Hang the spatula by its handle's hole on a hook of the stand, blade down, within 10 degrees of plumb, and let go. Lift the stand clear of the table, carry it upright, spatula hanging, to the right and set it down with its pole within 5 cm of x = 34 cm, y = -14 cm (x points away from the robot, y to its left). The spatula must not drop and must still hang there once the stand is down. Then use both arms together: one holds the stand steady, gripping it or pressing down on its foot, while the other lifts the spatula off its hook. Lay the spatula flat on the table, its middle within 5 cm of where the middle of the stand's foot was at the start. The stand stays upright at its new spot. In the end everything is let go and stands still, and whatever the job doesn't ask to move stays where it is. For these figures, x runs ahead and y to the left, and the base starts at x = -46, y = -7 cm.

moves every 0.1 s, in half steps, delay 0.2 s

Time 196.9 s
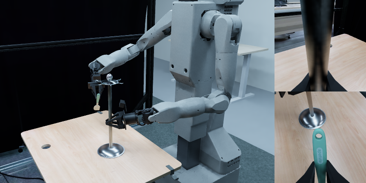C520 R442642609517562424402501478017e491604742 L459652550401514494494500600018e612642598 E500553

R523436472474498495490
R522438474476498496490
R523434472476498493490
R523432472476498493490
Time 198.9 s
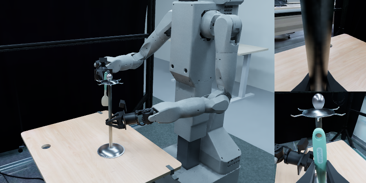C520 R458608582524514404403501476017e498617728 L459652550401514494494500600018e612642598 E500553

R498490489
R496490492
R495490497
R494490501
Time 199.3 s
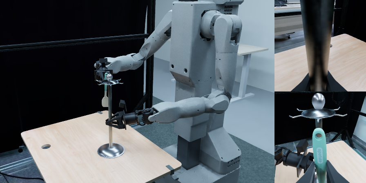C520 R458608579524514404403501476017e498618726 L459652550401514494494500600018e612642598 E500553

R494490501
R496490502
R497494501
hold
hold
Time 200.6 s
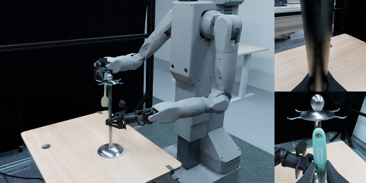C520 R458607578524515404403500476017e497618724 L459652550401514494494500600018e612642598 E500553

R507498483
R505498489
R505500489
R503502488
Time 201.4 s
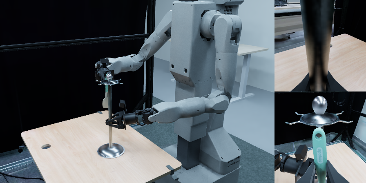C520 R461607572524515404403500476017e497619720 L459652550401514494494500600018e612642598 E500553

hold
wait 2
R502502489
R505504482
R506504480
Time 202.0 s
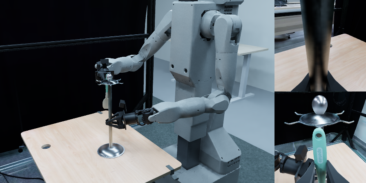C520 R460607572524515404403500476017e497619718 L459652550401514494494500600018e612642598 E500553

R507504483
R503504485
R502504487
R504504486
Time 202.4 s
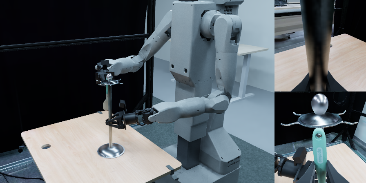C520 R461608568524515404403500476017e497620716 L459652550401514494494500600018e612642598 E500553

R504504486
R502502489
R501500496
hold
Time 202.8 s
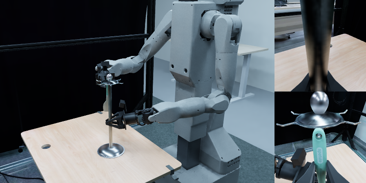C520 R462609566524515404403500476017e497620714 L459652550401514494494500600018e612642598 E500553

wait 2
R500502500500500500525
R500502500500500500525
R500500500500500500521
hold
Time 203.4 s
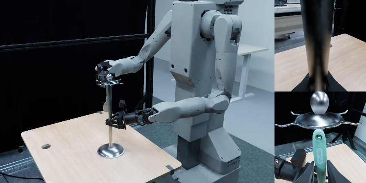C520 R462609566524515404403500476028e497621714 L459652550401514494494500600018e612642598 E500553

hold
hold
hold
R495502518
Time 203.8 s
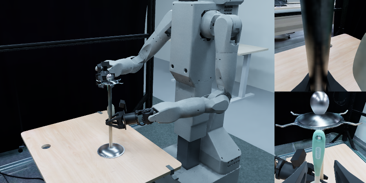C520 R462609566524515404403500476040e497621714 L459652550401514494494500600018e612642598 E500553

R491500535
R488504543
R490508541
R495508533
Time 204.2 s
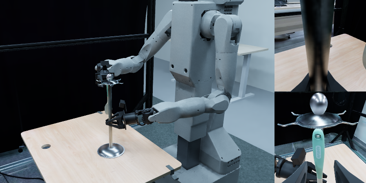C520 R461609569523514404403500476040e498620716 L459652550401514494494500600018e612642598 E500553

R501504524
R501502520
R499502519
R499502519
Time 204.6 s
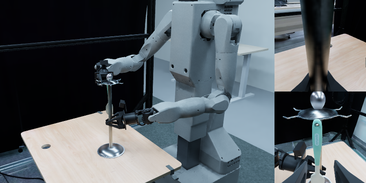C520 R459609574523515404403500476040e498619721 L459652550401514494494500600018e612642598 E500553

R498502518
R498502518
R500502514
R502502508
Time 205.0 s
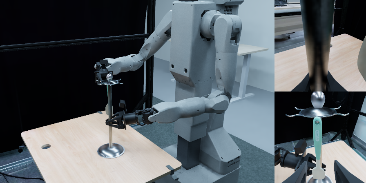C520 R459609577523515404403500476040e498619723 L459652550401514494494500600018e612642598 E500553

R504502505
R503502502
R503502502
hold
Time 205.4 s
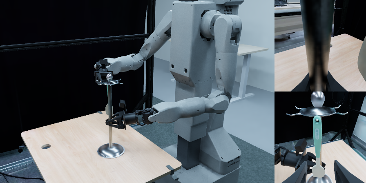C520 R458609578523515404403500476040e498619724 L459652550401514494494500600018e612642598 E500553

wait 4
R499500504498500499500 L500480500
R499500509 L500458500
R497502519494504498500 L496442509500502500490
R497502527491506499500 L493430514499506504490
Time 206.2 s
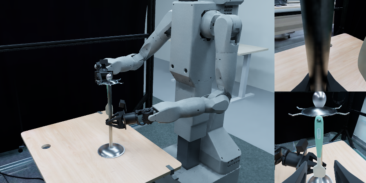C520 R459609579524514404403500476040e499619725 L459652550401516494494500600018e612642598 E500553

R500506548489514498500 L478430536497514508490
R499508567488520497500 L467436553498520511490
R504512551493514496500 L472450539498516511490
R504518551493516496500 L473456537498516511490
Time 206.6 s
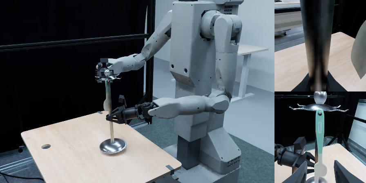C520 R457607585517506402402499483040e503620731 L459647556402519500500499600018e613642597 E500553

R501504556487520498500 L469462547497520508490
R505502554487518498500 L467462546497520508490
R509516554489518498500 L466460547499520509490
R507512558487522498500 L464460551498520511490
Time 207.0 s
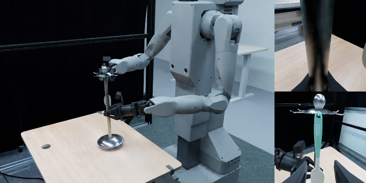C520 R457607596505497400400499495040e512621742 L454646567403519513513499599018e610642595 E500553

R506508549488518499500 L467460543498518511490
R507512548488518499500 L465458549501520510490
R501506553486522500500 L462460557501522510490
R502506547486518500500 L466460547501518510490
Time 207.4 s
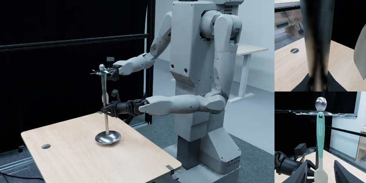C520 R457608608489487401401499511040e525622751 L450646579406519529529499596018e605641593 E500553

R507514543486516500500 L464456551501518510490
R505508547484520502500 L461456558501522510490
R500504543487520501500 L464458551501520510490
R504510541487518501500 L463454552502520511490
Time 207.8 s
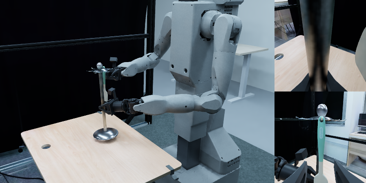C520 R457608617478477405403499523040e534623756 L446647589410520540540498592018e601640592 E500553

R500506548483522503500 L460456557502520511490
R498504539486518503500 L465460549503518509490
R499508526489514502500 L468464544502516511490
R496502521486516507500 L470472542502516511490
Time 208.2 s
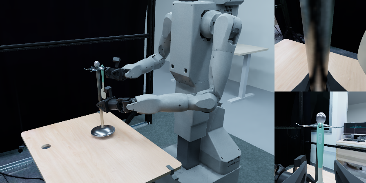C520 R456607627466467412407500537040e544625757 L441647600417519552553498585018e594638591 E500553

R489500509484514506500 L473490526502510508490
R491508496486506503500 L480494513502504508490
R491506492492502502500 L485488504502502508490
R489498491493502503500 L489488502502502508490
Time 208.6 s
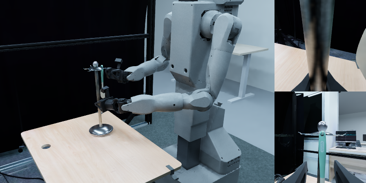C520 R455607630460457419410500544040e551627754 L438650608422518559560498580018e588636591 E500553

R491496489495502504500 L489490502501500506490
R491498489495500504500 L490496501e493496488
R495500489 L493496503e494496487
R494500491497500501500 L497502498
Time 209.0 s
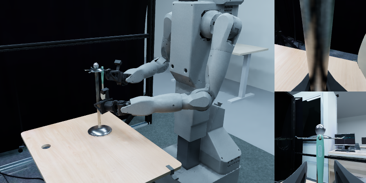C520 R454607628461453421411500545040e550630751 L437652608421516560560500580018e587636591 E500553

R494500491 L499506494
R493500488497502501500 L498508496
R493500488 L497510493
R496500492 L499508494
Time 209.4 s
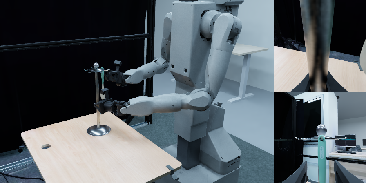C520 R453607627461451422410500544040e550631749 L436652609421514560561500579018e587636590 E500553

R497500498 L499508494
L499508494
L500508493
L500508493
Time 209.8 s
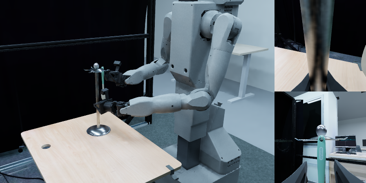C520 R453607626461451422411500545040e549631747 L436652609422513561561500579018e586636590 E500553

L501508496
L501506496
L501506496
L499506497
L499504497
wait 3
R491504482
R478506464
R474504459
R478498464
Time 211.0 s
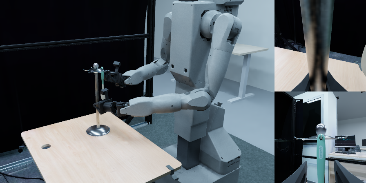C520 R451609623461451422411500545040e548632744 L436652609421513560561500579018e586635590 E500553

R482498469
R483500472
R491494492500500500489
R499490512500500500489
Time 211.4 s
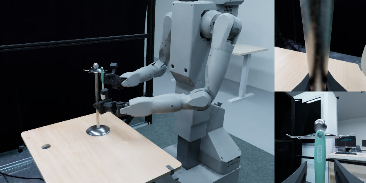C520 R448608617461450422411500545040e545635739 L436652609421513560561500579018e586635590 E500553

R504496512500500500466
R506502506500498500473
R501502503500498500484
R502502501500500500484
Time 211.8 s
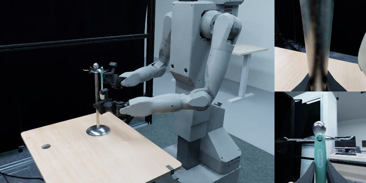C520 R447607617461450423411500545017e544635737 L435652609421513560561500579018e586635590 E500553

R502502501500500500484
R504496508
R507490514
R510490521
R513490523
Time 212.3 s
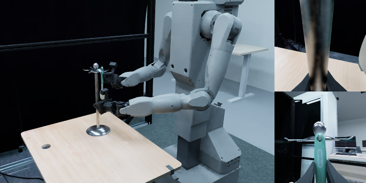C520 R448606618461450423411500545017e544634739 L435652609421514560561500579018e586635590 E500553

R514490522
R513494520
R508496517
R506498513
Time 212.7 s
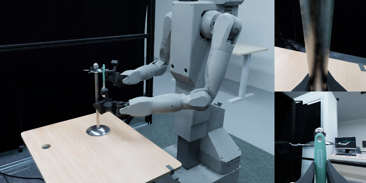C520 R450604622461450423411500545017e546633742 L435652609421514560561500579018e586635590 E500553

R508496510
R508496513
R510496514
R507498512
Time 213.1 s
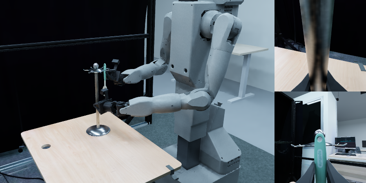C520 R451604624461450423411500545017e547632745 L435652609421514560561500579018e586635590 E500553

R506498506
hold
hold
hold
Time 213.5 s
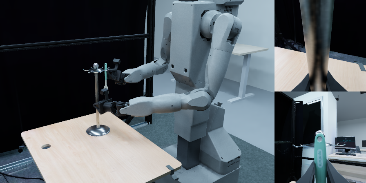C520 R452603626461450423411500545017e549631747 L435652609421514560561500579018e586635590 E500553

hold
R510506492509498497490 L500500500502500501524
R520514484517496492490 L500500500500500500524
R534520477527492489490 L501500503500500500530
R544524474532492488490 L500488507502502504514
R548526472535490490490 L520484492502502504509
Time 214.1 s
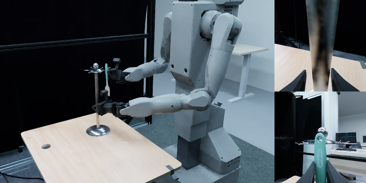C520 R455605623460461417410501543017e548629750 L436654607421516559560500580044e587636590 E500553

R546524470534490489490 L544488474
R538520475531492489490 L560498456502500501507
R532516480525494490490 L567510446501500498506
R529516481523494494490 L566510450
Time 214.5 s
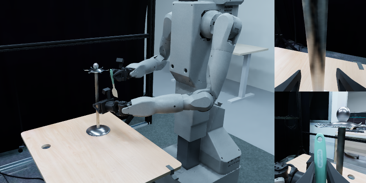C520 R463611618463485408407499537017e546625756 L441650603421513560561501579055e592637587 E500553

R528520476523494494490 L561502452499498497500
R528518473523494494490 L553496449498496499500
R523512472522494493490 L554496447500496500500
R523514469521492494490 L551500445501494498500
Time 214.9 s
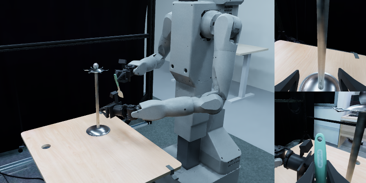C520 R469616614466502406406499534017e543624758 L452651594421514559560501580058e601638583 E500553

R520520466521492494490 L550500442501492498500
R520522463522492495490 L548500443499492497500
R514524454522492495490 L548498443499492497500
R512526446521490497490 L546498442498494499500
